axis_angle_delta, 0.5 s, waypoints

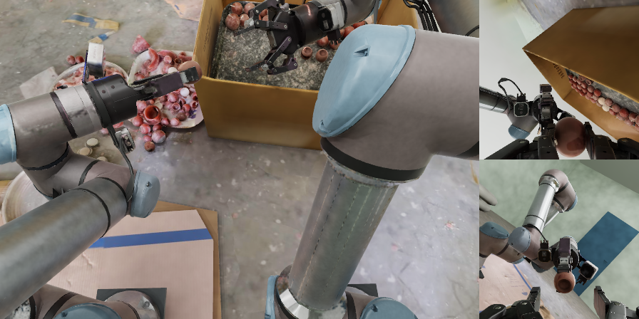R 496 -21 464, -50 87 4, 64 34 68, 62. L 445 87 459, 54 -81 -23, 49 53 -69, 35. Camera 85 -2 900, 39 -1 -92, -2 -100 1

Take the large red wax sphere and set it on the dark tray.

right position: -1.7 2.8 0.7; rotation: 0.91 0.26 0.31 6.4; gripper: 6.3
left position: 0.3 -2.9 2.0; rotation: -0.82 -0.47 -0.33 6.0; gripper: 0.0
